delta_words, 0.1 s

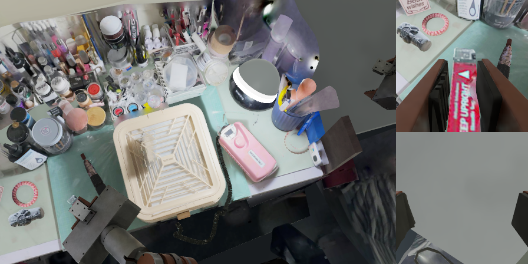R 421 916 398, -12 95 28, 52 -18 84, 72. L -248 918 107, -60 68 43, 58 -1 81, 19. Camera 1021, 0 96 29, 100 0 0

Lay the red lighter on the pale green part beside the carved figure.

L left 51 down 9 near 25 ccw 15 close 19
